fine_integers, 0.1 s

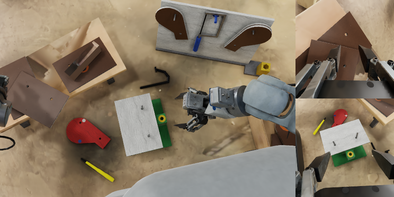R 263 -74 282, 17 59 -79, 96 -26 0, 80. L 499 457 184, 55 12 -83, 79 -40 47, 34. Camera 112 45 1191, 22 -5 -97, -21 -98 0
26330,-7411,28163,-21041,-16065,-7286,8022,49884,45725,18398,23216,15824,7936,3450

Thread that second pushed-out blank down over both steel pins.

26299,-7402,28166,-21043,-16067,-7288,7994,48345,43905,18986,19794,16188,9001,3412
